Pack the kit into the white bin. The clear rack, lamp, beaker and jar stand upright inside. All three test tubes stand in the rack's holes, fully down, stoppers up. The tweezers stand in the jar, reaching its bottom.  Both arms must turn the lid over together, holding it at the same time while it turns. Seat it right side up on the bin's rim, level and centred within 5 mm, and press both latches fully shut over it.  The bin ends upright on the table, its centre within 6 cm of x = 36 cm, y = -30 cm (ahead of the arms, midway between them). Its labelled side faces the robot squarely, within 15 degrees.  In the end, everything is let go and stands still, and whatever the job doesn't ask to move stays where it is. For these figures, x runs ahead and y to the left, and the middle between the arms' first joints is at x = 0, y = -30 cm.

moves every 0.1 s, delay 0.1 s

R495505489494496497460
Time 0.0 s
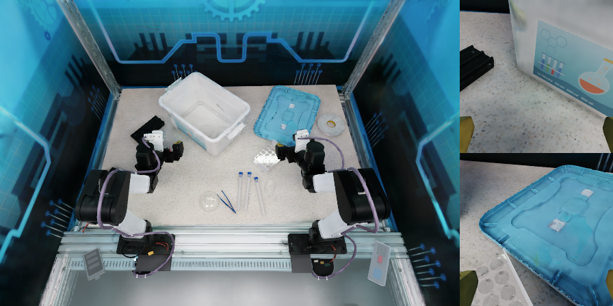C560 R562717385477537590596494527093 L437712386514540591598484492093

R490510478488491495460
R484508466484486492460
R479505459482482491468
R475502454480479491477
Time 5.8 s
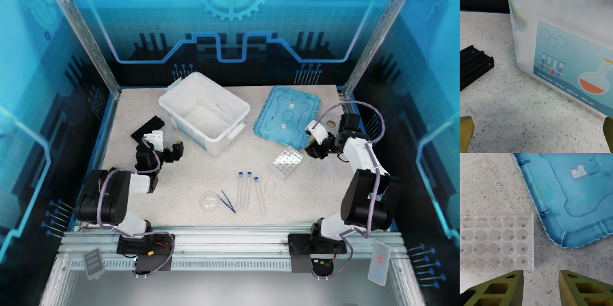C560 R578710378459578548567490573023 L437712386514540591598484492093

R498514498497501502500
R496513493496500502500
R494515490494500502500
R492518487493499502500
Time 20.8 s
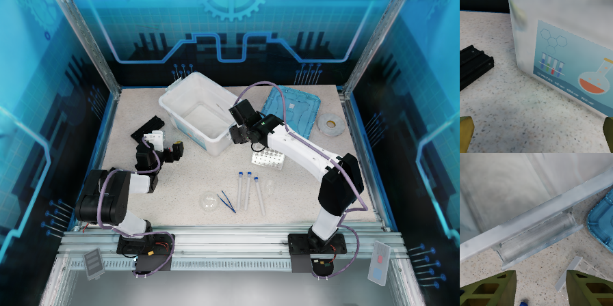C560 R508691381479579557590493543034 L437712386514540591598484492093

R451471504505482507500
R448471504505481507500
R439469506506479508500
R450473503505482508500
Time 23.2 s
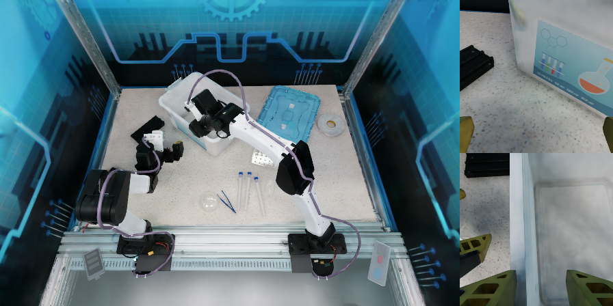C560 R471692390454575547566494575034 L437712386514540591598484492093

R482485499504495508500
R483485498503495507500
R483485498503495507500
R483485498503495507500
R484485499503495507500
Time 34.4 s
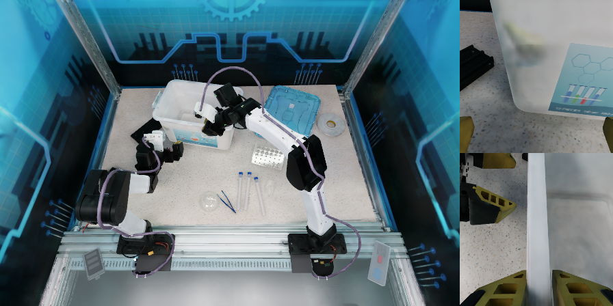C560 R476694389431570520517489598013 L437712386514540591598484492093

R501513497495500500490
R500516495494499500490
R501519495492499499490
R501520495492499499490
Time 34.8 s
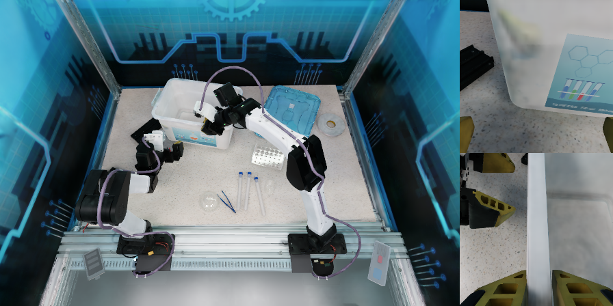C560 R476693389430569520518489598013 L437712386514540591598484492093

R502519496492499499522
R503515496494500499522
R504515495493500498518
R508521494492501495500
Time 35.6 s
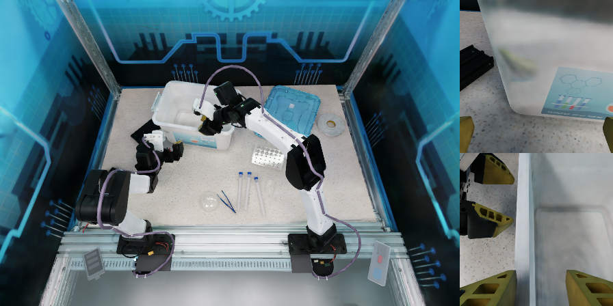C560 R474692391427565520517488598034 L437712386514540591598484492093

R508524490491500494500
R507521492492500495500
R505515494495501496500
R503507496497501498500
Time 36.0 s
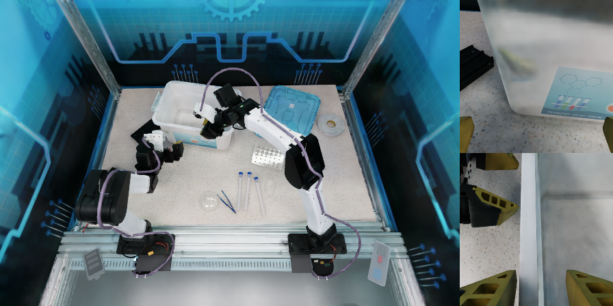C560 R476697389430569516516494598034 L437712386514540591598484492093

R501502498
R499498500
R499498501
R499497501
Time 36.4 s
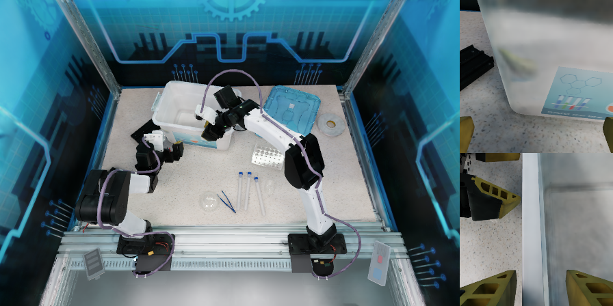C560 R476699388431571514517497598034 L437712386514540591598484492093

R499497501
R499497501
R499497501
R499497501
R499497501
R499497501
R503485493498498498500
R508473486495497496500
R508470486495497496500
R511465490499495499500 L497504499498498500500
R515469492501492501500 L495508498496497500500
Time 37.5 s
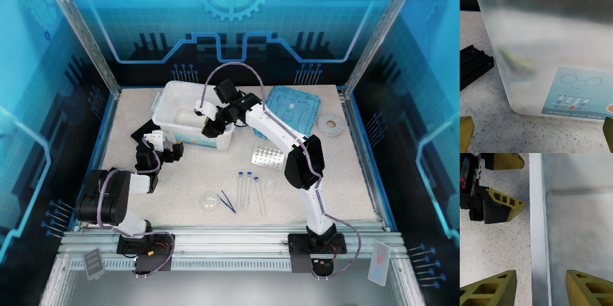C560 R477691387432572513517498599034 L437712386514540591598484492093

R518464495504491503500 L493511497495495501500
R529465500508491505500 L499511492492495502460
R538470501510491506500 L506510489489494502460
R541475498510491506500 L511508487489495502460
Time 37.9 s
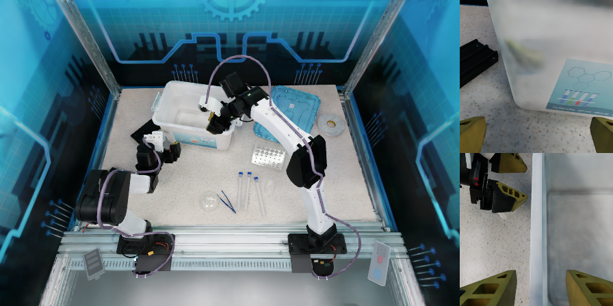C560 R483686387431572511512497599034 L437714385511544589599486495064

R542480496509492506507 L513501488490495502468
R539485496508492505507 L513498491491496502478
R539490495507493504500 L514497491492496502494
R527489496507493504500 L509497493493496501500
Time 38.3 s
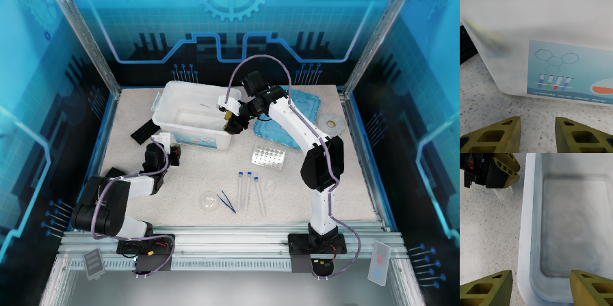C560 R498686388430571510510495599040 L444715382510550586599488496023

R528491495507494503500 L511494494494497501500
R530493494507494503500 L515491494495497501500
R537496494506495503500 L521488493495498501500
R529492496507495504500 L515488495497498500500
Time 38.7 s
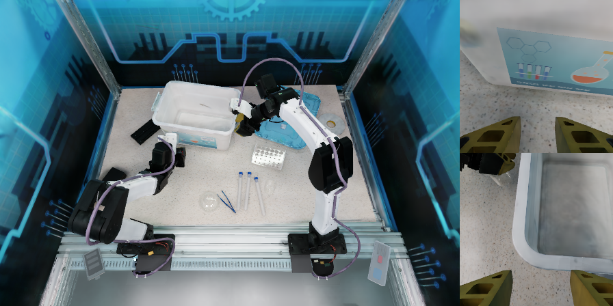C560 R509690387430571509508494600040 L450714380510556582599490495023

R528493496507495504500 L513487497497497500500
R528495494507494504500 L515486496496498500500
R534499493506494503500 L521483495496499501500
R528495495506495503500 L517483497
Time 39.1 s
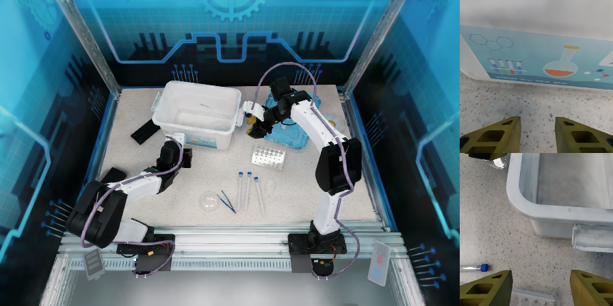C560 R520693388430571510507493600040 L457713378511560579599491493023

R528497494505496503500 L515485496497498500500
R529499490504496503500 L516487495496498500500
R535502489503497502500 L520485495496498501500
R529498492503498502500 L516486497
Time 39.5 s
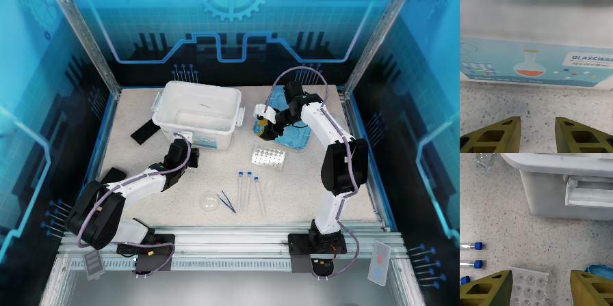C560 R530698388430571511508492599040 L464710376513562577599491491023

R528499492502499502500 L517489496496498501500
R528501491500500502500 L520492494494499502500
R524500489 L518493495494499502500
R523499491499501502500 L524495493493499503500
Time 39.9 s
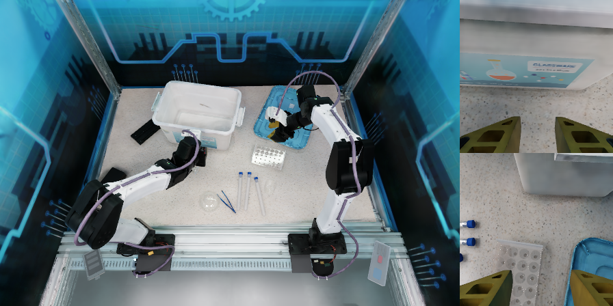C560 R541701389431571514511491599040 L473705375516564575599490488023

R517498489498501503500 L525498491491498504500
R514499488498500503500 L531498489489498506500
R514498488498499503500 L534498487488499506500
R513498489499498503500 L532500487488498507500
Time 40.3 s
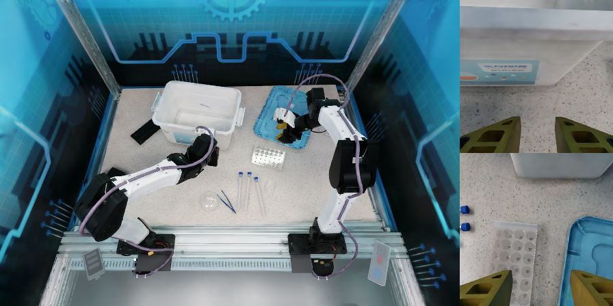C560 R548704389432572516515492599040 L485703373518569570598491484023

R512499488499497503500 L530504486487498508500
R511501487498497503500 L530508485486498509500
R511502487498497503500 L530510485485498510500
R507502487498497503500 L520510487488497509500
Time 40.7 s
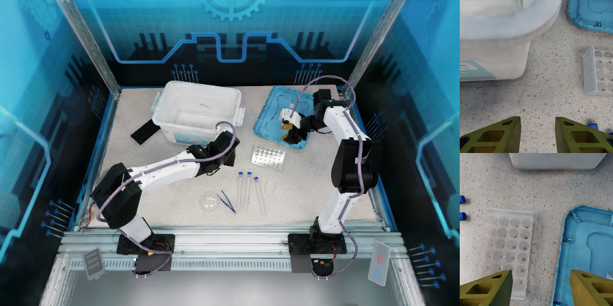C560 R553705389433572518516491598040 L500702370517576562598493482023

R507503487496498504500 L520510490489498509500
R507504488496499504500 L522509492489499510500
R506503489495499504500 L522507495491499508500
R503503489495500503500 L520508497493500507500
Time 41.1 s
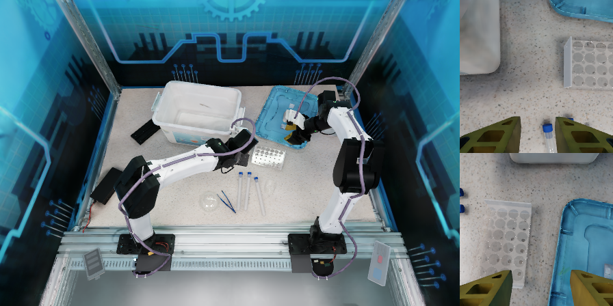C560 R557705389433572519517490598040 L511703370514582555598496481023

R499502489494500504500 L515510497494501506500
R497502489494499504500 L513512500494500506500
R497502489495499504500 L513513501494500505500
R498502489495499504500 L511515501494500505500
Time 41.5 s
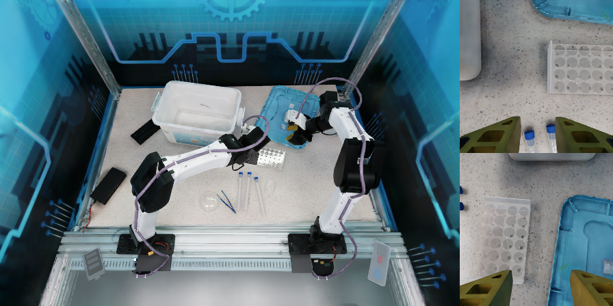C560 R558706389433572519517490598040 L519704371513584553598498480023

R498502489495499504500 L510516502495500504500
R498501491495499503500 L505514499495500504500
R498501494497499502500 L503514499496500503500
R498501496 L503512500497500502500
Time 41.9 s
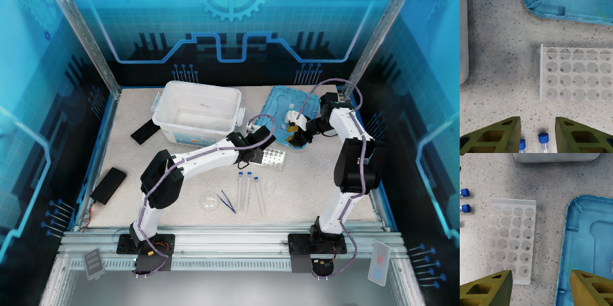C560 R558706387431570517518494598040 L523707373512585551598499479023

L504512502497500502500
L504510503
L503510503
L502510502
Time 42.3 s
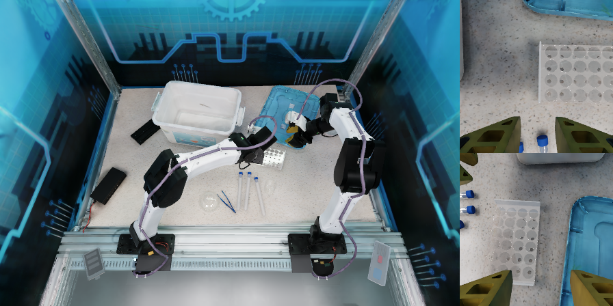C560 R557706387430570515517495598040 L523709373511586550598500479023

L501511502498500502500
L500514503498499502500
L500513503498499502500
L500510502
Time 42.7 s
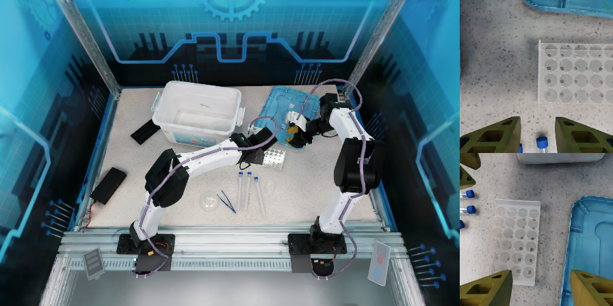C560 R557706386430570515517495598040 L524711374511586550598500479023

L500507502
L500506502
L499506502
L499507502
L499505502
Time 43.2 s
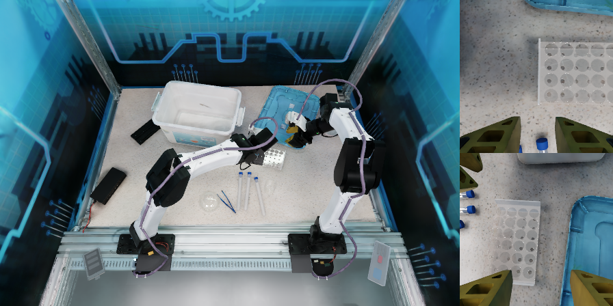C560 R557706386430570515517495598040 L524712374510586549598501479023

L500503502
hold
L499498501
hold
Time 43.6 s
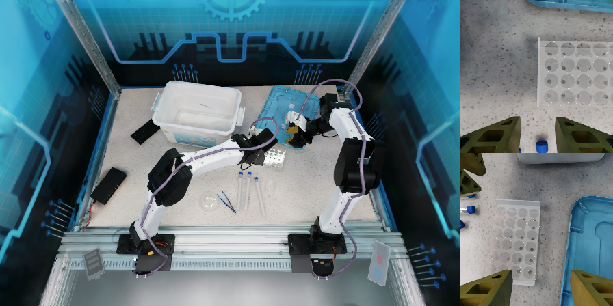C560 R557706386430570515517495598040 L524713374510587549598501479023

L498500500
hold
hold
L498501499
L499501498
L499501498
L499501498
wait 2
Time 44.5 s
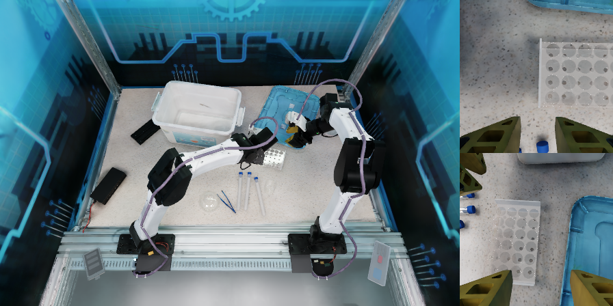C560 R557706386430570515517495598040 L524713374510587549598501480023

hold
L507505506502503498500
L515509512503505496500
L515518516503505496500
L513526518503505498500
L508527517502503499500
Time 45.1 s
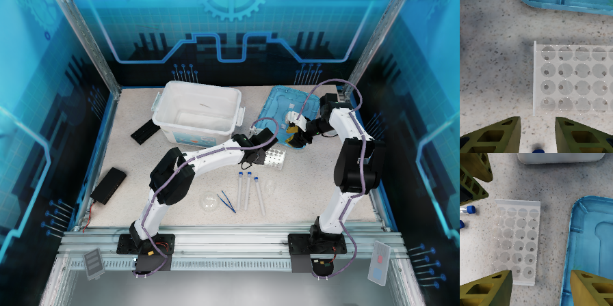C560 R557706386430570515517495598040 L526716376511587549598499478023

L505526515502503500500
L503521511501502501500
L501517509
L501511506501502501500
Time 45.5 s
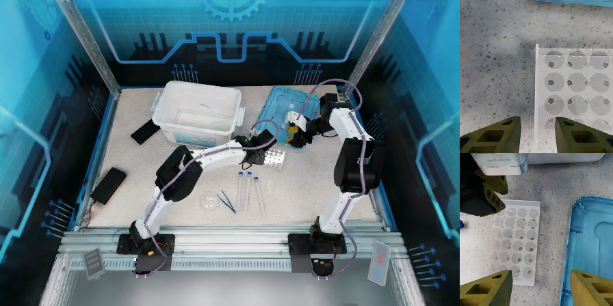C560 R557706387430570515517495598040 L526724379510587548598501479023

L502507505
L502505504
L502504504
L502503504
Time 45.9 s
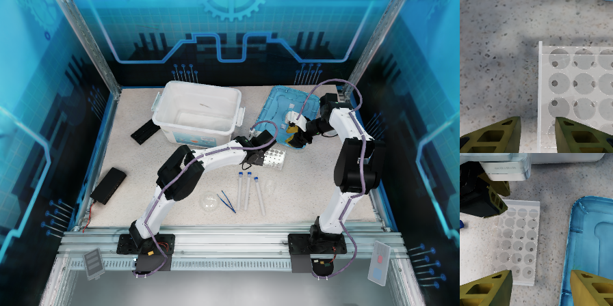C560 R557706387430570515517495598040 L526726380509588547598501479023

L502504504
L502504504501502500494
L502504504501502500494
L501503503501502500489
L501502502501502500491
L500503501500501500493
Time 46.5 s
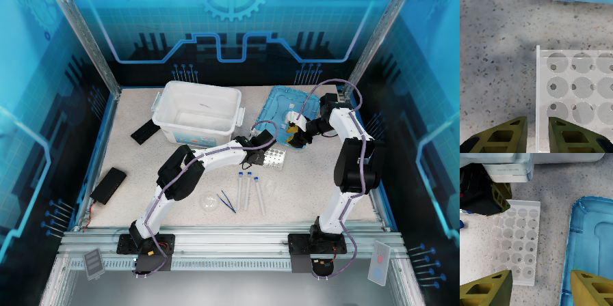C560 R557706387430570515517495598040 L526726381510587548597501478010

L499503499500501501495
L498503498
L499503498
L498503498
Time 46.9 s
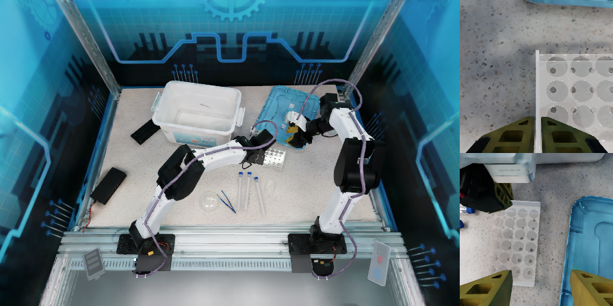C560 R557706387430570515517495598040 L527726381511587549597501476003

L498503498
L496500496498499502504
L493498494497500503500
L493490494497500504500
L492482493497500504500
L493474494498500503500
L495467496
L499464498500500500500
L502461501501499497500
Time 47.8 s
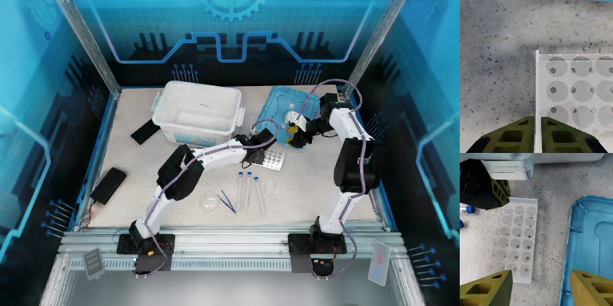C560 R557706387430570515517495598040 L525725380508588547597504476003

L504464502502499496500
L505466503503499496500
L505468503503499495500
L505469503503499495500
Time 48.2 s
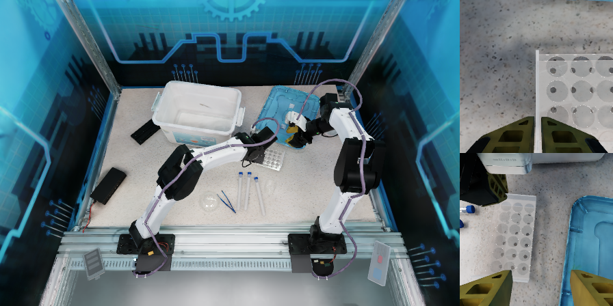C560 R557706387430570515517495598040 L525723380507589546597505476003

L504470503503499495500
L504470503503499495500
L504471503503499495500
L504474502503499496500
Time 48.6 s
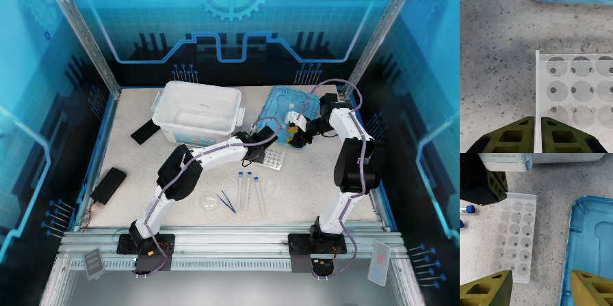C560 R557706387430570515517495598040 L525722380507589546597504476003

L503479501503500497500
L501489501
hold
L499505499
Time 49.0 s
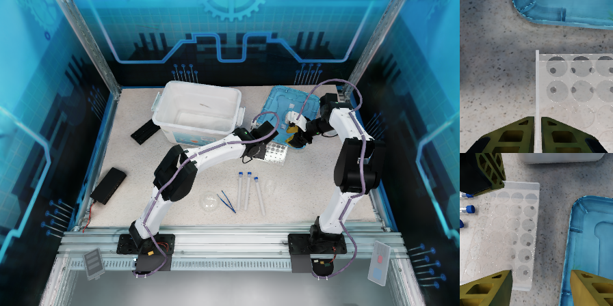C560 R557706387430570515517495598040 L526714381511587548597501476003

L499506499
L499506499
L499506499
L499506499
L499506499
L499505499
L499505499
L499505500
L486498495499502505500
L473491491500504510500
L463482487500506514500
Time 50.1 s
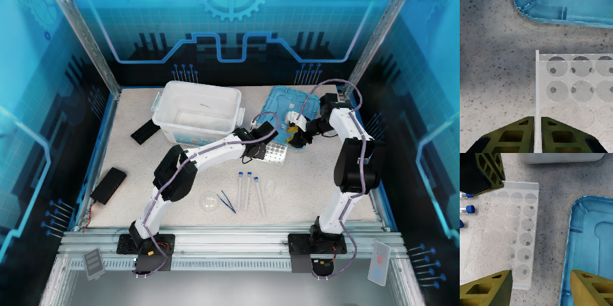C560 R557706387430570515517495598040 L525715380510587548597502476003

L457474487502508514500
L454472488504508513500
L450479488504508513500
L449487488503507513500
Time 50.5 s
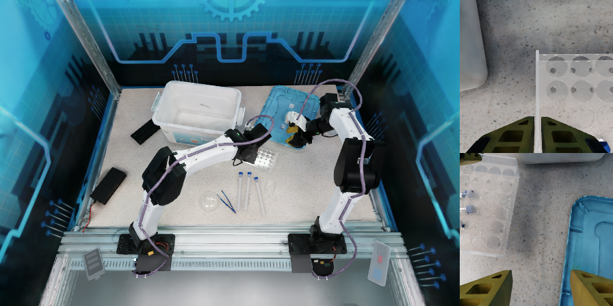C560 R557706387430570515517495598040 L515711374503588547594513470003

L450491488502506512500
L451491487501506511500
L466490493502505507500
L467488491501504506500
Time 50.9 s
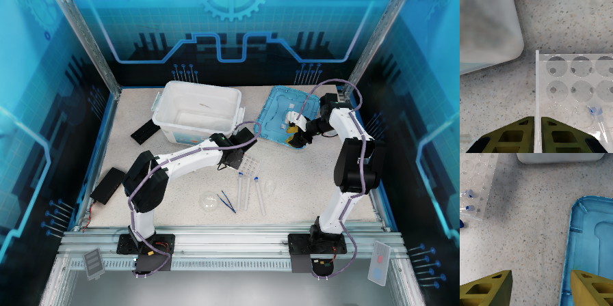C560 R557706387430570515517495598040 L501710369496588547591523465003

L465488488500504505500
L462490485499504505500
L458480482499504502500
L456472479498504498500
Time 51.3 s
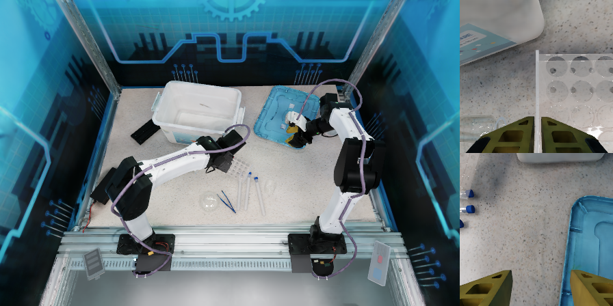C560 R557706387430570515517495598040 L491708365494588548589526463003

L463462480498503492500
L472456483498502487500
L485455489498502484500
L492456492497502483500
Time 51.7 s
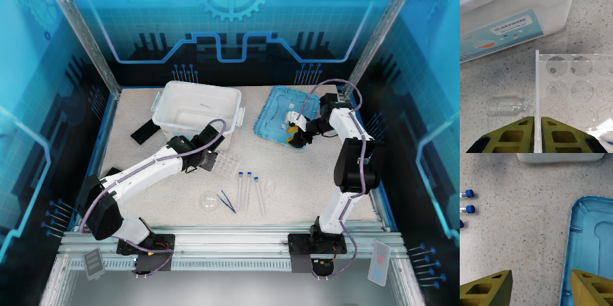C560 R557706387430570515517495598040 L479694361502586550592518465003

L498447506502502482500
L503433519508502481500
L501427533511501481500
L497428540511501481500
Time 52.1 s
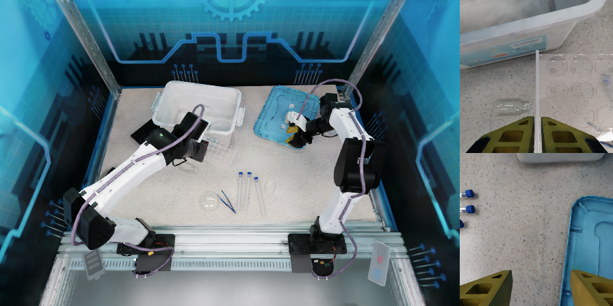C560 R557706387430570515517495598040 L475680364513583553595505469003

L494450543507501487500
L496473543503502493500
L500493543500504497500
L502499534499505498500
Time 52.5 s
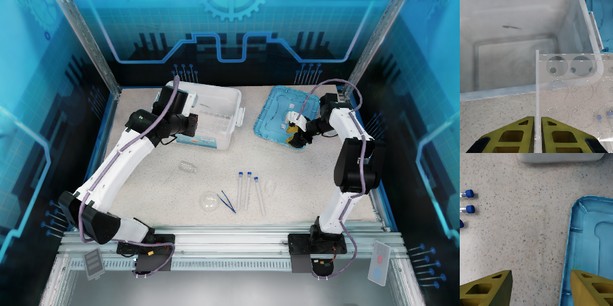C560 R557706387430570515517495598040 L469664378519576562597496475003

L502498535501504497500
L503497539503503497500
L503500546504501497500
L505499542504501497500
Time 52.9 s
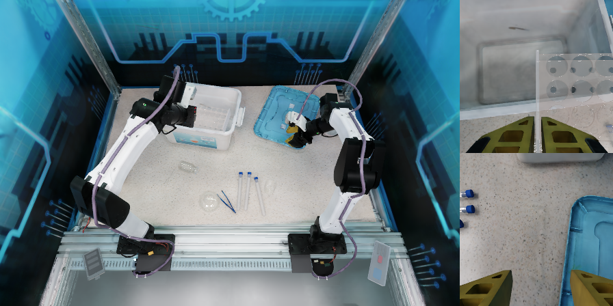C560 R557706387430570515517495598040 L467668387517579559597496477003

L505503543505501497500
L505504544505500497500
L503508549505499497500
L504505543505499497500
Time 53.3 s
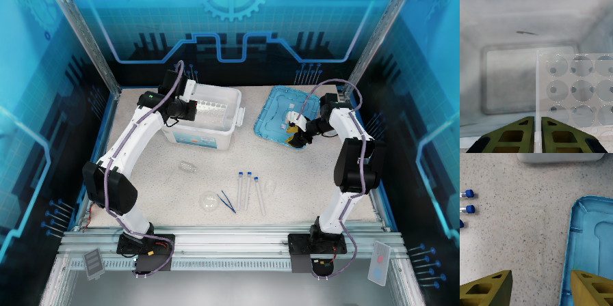C560 R557706387430570515517495598040 L466673397514580558598497481003

L503509541504499498500
L503511540504499498500
L502515543503498499500
L501514538503498499500
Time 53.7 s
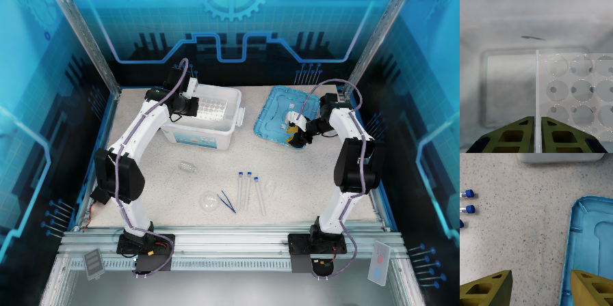C560 R557706387430570515517495598040 L465681406512582556599497483003

L502513534503499499500
L501508531504499499500
L501505531505499499500
L501505529505499499500
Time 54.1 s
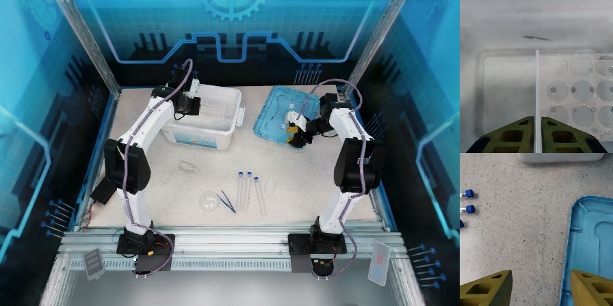C560 R557706387430570515517495598040 L465688412510584554599498485003

L501504526505499500500
L501503524505499500500
L501501524505499499500
L501500523505500499500
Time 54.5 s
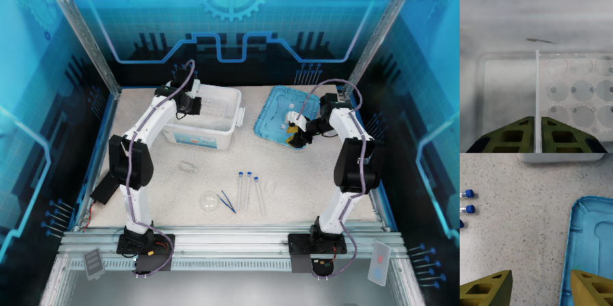C560 R557706387430570515517495598040 L465692416508584553599499486003

L501500523505500499500
L500501522504500499500
L500500521504500499500
L500498519504500499500
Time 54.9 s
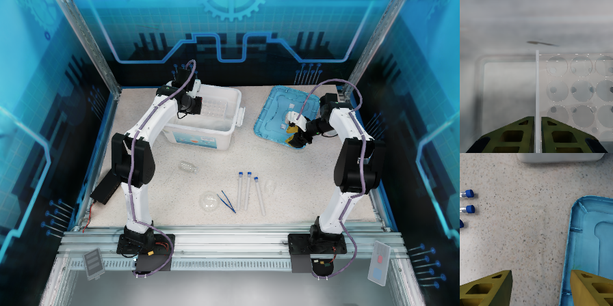C560 R557706387430570515517495598040 L465694418508584553599500486003

L501496517505500499500
L501496516505500499500
L501496515505500499500
L501496515504500499500
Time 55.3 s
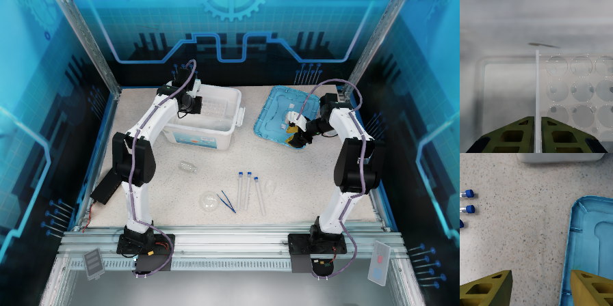C560 R557706387430570515517495598040 L465694419507584554599500487003

L501496513504500499500
L500497509
L500498504
hold
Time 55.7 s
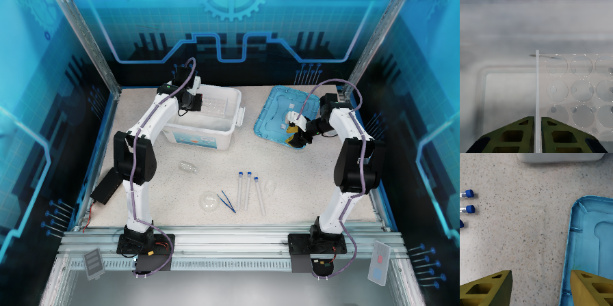C560 R557706387430570515517495598040 L465693422508582557599499487003

hold
hold
L500515506498500501500
L501528513
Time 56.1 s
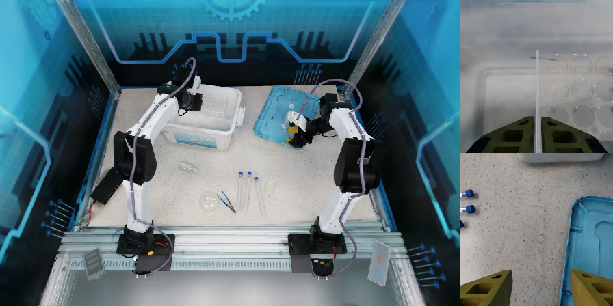C560 R557706387430570515517495598040 L465693422508582557599499487003

L501538517497499501500
L500540513496499501500
L500535509496500501500
L500523506
